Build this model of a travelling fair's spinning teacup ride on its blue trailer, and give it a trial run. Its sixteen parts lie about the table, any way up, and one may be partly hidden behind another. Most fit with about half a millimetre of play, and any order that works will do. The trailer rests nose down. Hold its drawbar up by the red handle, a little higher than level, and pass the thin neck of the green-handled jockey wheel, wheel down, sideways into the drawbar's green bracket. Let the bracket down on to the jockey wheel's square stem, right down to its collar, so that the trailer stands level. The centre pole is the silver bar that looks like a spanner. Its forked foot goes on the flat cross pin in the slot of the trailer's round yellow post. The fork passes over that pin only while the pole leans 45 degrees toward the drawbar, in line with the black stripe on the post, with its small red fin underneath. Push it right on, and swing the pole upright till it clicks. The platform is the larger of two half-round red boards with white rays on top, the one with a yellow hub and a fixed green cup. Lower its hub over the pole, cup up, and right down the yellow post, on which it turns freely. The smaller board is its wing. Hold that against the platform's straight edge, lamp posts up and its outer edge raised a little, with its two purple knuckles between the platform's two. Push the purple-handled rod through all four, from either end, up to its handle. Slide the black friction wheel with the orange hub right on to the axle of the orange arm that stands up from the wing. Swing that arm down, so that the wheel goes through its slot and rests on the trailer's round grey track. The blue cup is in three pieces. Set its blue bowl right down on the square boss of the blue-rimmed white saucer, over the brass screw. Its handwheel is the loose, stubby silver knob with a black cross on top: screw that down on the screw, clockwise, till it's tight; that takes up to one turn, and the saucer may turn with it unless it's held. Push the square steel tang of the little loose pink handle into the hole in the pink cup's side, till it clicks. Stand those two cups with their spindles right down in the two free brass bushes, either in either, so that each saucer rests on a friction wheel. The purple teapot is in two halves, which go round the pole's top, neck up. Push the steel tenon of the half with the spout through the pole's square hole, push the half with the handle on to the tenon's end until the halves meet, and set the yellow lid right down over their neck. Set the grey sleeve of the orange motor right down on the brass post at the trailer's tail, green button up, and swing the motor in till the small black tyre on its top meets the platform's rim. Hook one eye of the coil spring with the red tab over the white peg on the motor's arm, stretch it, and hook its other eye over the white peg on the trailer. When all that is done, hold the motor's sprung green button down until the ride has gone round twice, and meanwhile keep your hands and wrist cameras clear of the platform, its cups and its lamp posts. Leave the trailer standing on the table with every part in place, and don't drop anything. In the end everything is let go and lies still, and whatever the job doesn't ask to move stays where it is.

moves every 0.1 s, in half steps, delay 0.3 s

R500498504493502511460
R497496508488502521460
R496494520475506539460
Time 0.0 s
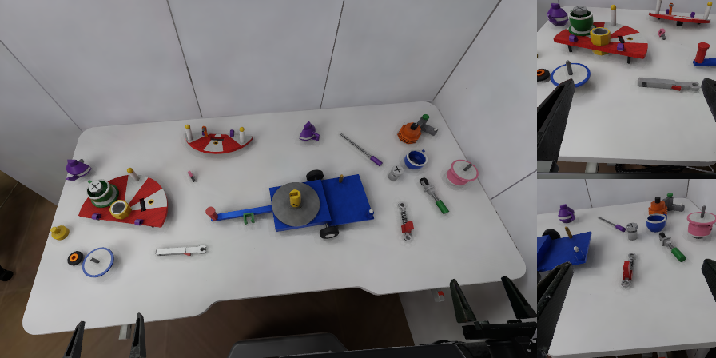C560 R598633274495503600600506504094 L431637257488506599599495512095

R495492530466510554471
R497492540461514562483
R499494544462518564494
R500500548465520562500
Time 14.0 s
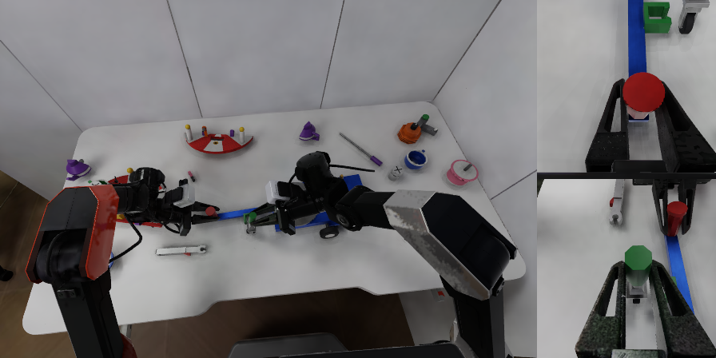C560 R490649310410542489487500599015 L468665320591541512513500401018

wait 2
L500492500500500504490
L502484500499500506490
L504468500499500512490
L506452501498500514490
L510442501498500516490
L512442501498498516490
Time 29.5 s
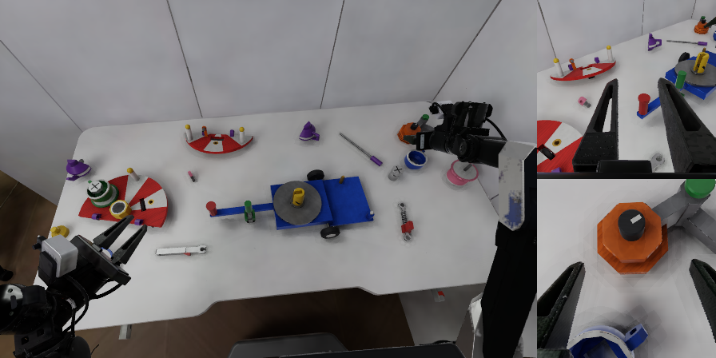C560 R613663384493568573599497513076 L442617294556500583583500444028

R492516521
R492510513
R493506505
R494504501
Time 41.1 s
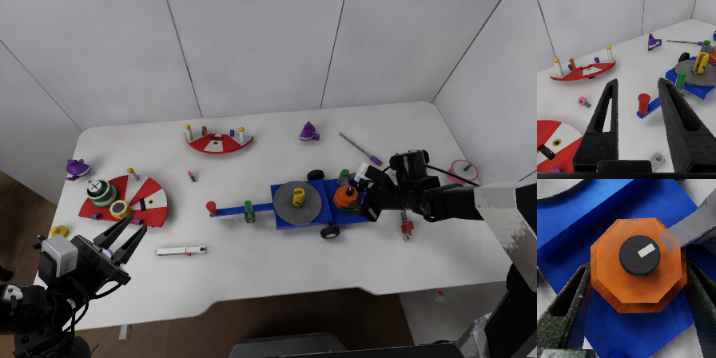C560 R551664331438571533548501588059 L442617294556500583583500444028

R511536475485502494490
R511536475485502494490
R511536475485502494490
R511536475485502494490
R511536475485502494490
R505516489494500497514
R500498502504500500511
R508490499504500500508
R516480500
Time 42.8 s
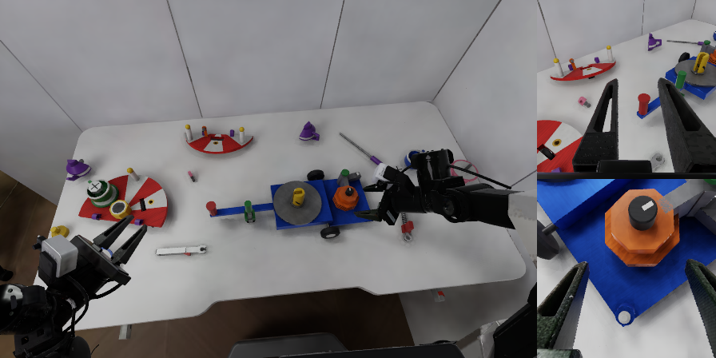C560 R559657326438572532547501588070 L442617294556500583583500444028

R504496502
R504496502
R502496502
R504496502
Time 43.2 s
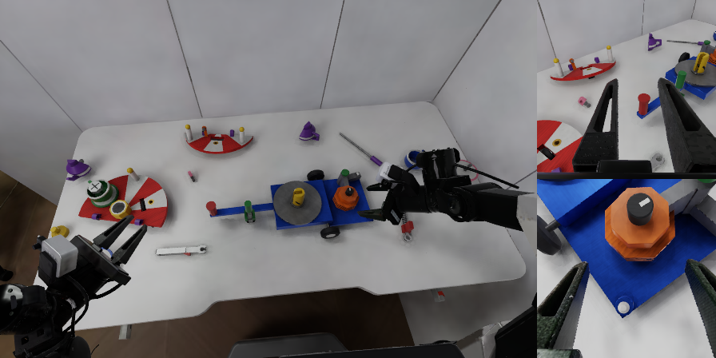C560 R560656325438572532547501588070 L442617294556500583583500444028

R502496502
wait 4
R510484497504506504500 L500504504493494495500
R521470492509510509500 L501508506483488488500
R546440481518518518500 L505522507466476478500
R564420471525526525500 L509530505455466473500
R577406465529532526500 L516534498449464470500
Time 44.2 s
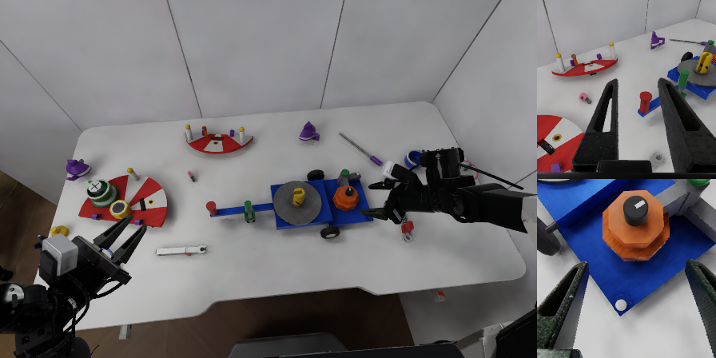C560 R561653326438570535549499587070 L441618295552502585585495448028

R577404461529532526500 L521530494449464470500
R577404463529532526500 L523532497447466470500
R579404465531532526500 L524534499447466470500
R579406465531532526500 L522538503445466470500
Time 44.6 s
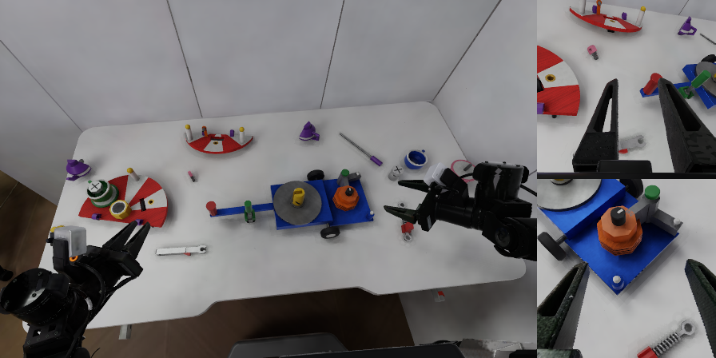C560 R573637320435551556563496578070 L439627297528525592591463483028

R581406465529534526500 L522542503443466469500
R579410465528532523500 L517550506439464469500
R575414464528530521500 L515554506437462469500
R560436471522526515500 L511558507437460469500
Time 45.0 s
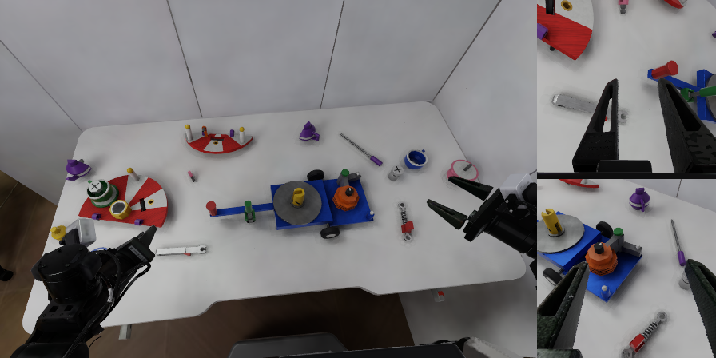C560 R587618314441525576578496562070 L441634297511554583578443526028

R545454477517520510500 L507560509435458470500
R526474485509510507500 L505562509435458470500
R515488490506506503500 L505562509433458468500
R508498497 L501564506435458468500
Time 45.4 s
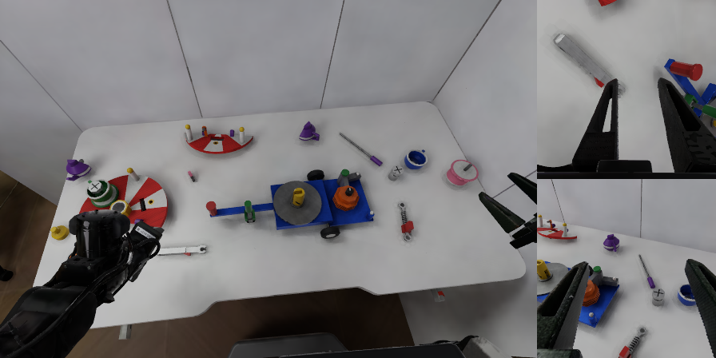C560 R599602307453504588588500547070 L443643297507581559549446568028

R504502500 L499562508437458471500
R502504500 L497556506444464475500
L497548506454470479500
L498536504467480486500
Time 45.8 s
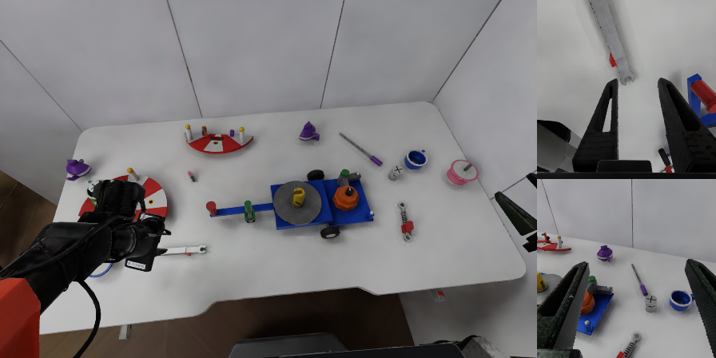C560 R602599305456499590590499544070 L444651297515595526516471595028

L496526502477486491500
L498516500489492495500
L498510500494498497500
hold
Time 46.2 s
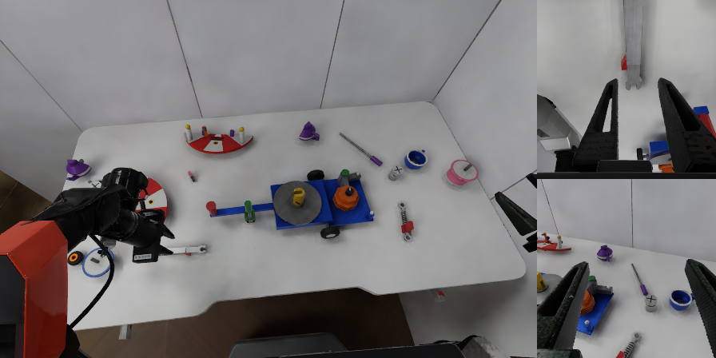C560 R602599305456499590590499544070 L445657298524597506497494600028

hold
hold
hold
hold
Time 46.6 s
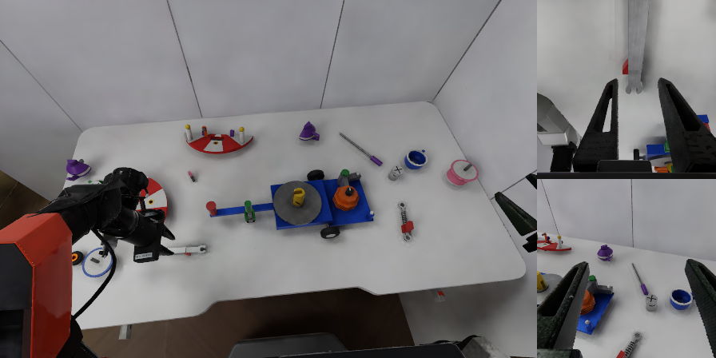C560 R602599305456499590590500544070 L444659298526597502494499600028

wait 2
L504510500
L506522501
L510540501
L512554499500500502500
L514552498
L513542495
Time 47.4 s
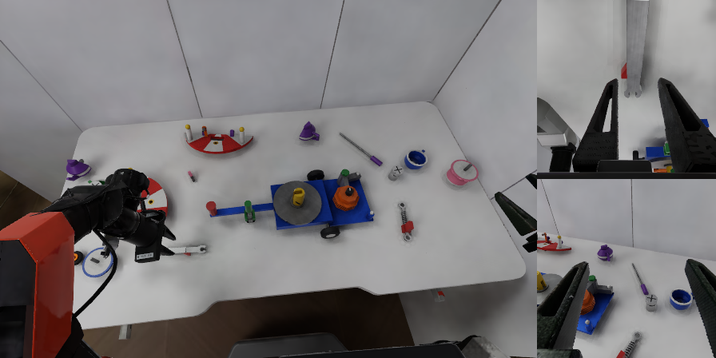C560 R602599305456499590590500544070 L444661298526596503494499600028

L508528497
L506520499
L504510500
L502506500
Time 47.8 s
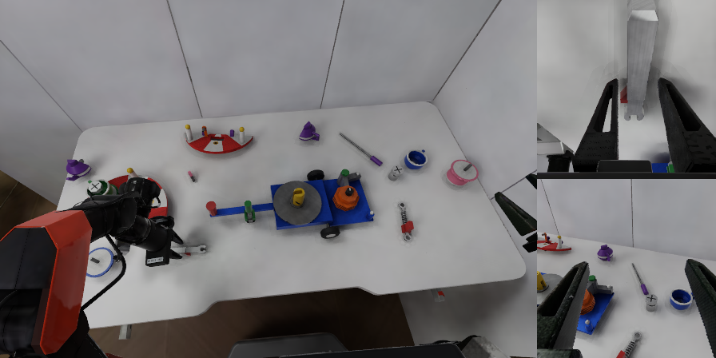C560 R602599305456499590590500544070 L447669298526596503494499600028

hold
hold
hold
hold
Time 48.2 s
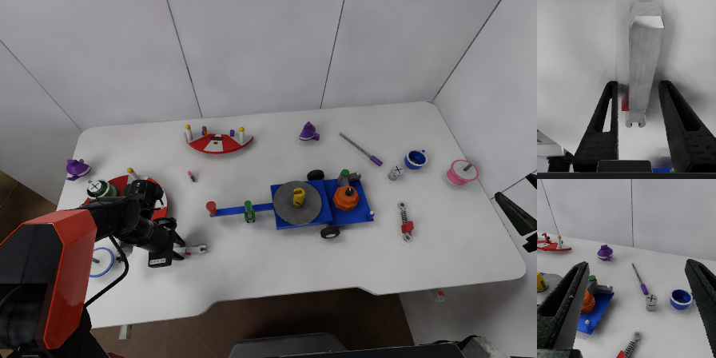C560 R602599305456499590590500544070 L447671298526596502494499600028

L500500500500500502472
L500500500500500502472
L502500500500500500485
L500500500500500500488
L500500500500500500488
L500500500500500500488
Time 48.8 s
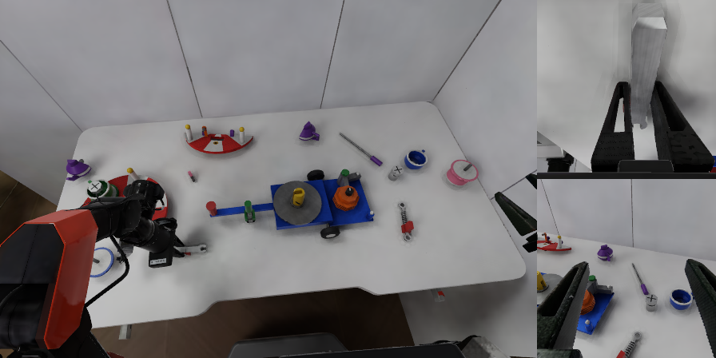C560 R602599305456499590590500544070 L447671298526597502494499600014

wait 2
L500484502
L500468504
L500454504502500500490
L498444504
L498454502
L498466502
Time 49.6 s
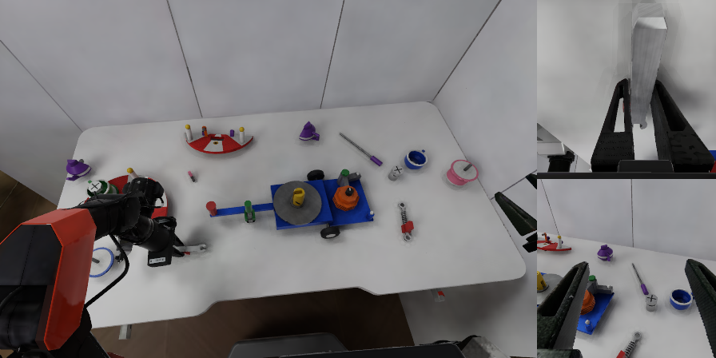C560 R602599305456499590590500544070 L447669298526597501494501600014

L498482500
L500490500
L500494500
L498494500
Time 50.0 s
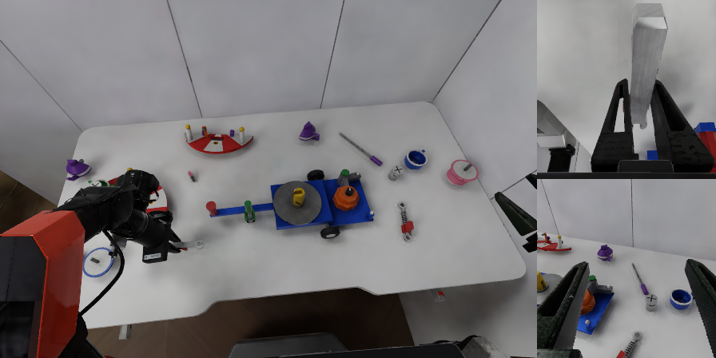C560 R602599305456499590590500544070 L447662298526597502494500600014

L498496500
L498496500
hold
hold
hold
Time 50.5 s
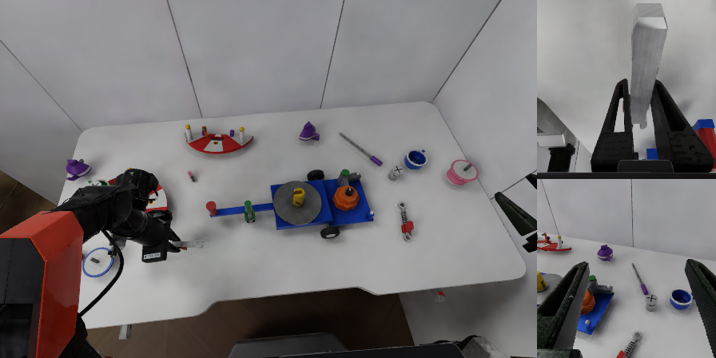C560 R602599305456499590590500544070 L447661298526597502494499600014

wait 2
R498500500 L512494499509504505490
R496500502 L522488499519510512490
R496500502 L551470496540520523490
R496502500498498500500 L571454496557526529490
L591438492567534530490
